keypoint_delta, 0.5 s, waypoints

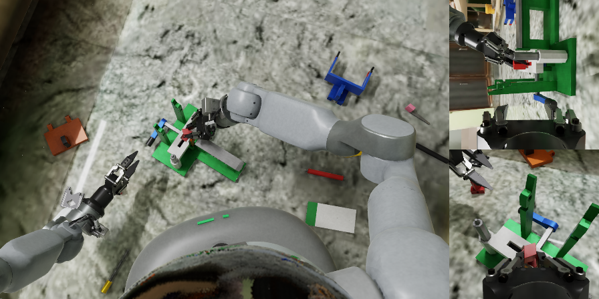R -117 1170 339, -58 81 -4, -6 0 100, 18. L -257 1136 254, 53 25 81, -13 97 -22, 61. Camera 1261, 0 97 24, 100 0 0

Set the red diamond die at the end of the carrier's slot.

R489500483499501517501501482 L500500500499504499500496501
